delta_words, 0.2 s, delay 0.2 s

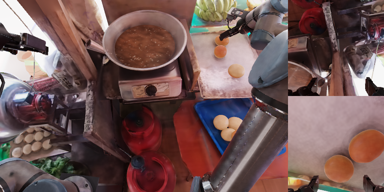R 406 651 690, -19 88 44, -92 0 -40, 82. L -338 345 336, 4 89 46, -100 0 8, 88. Camera 842, -4 88 47, 100 5 0

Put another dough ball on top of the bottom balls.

R left 7 down 52 away 20 tipaway 6 tipleft 3 close 3
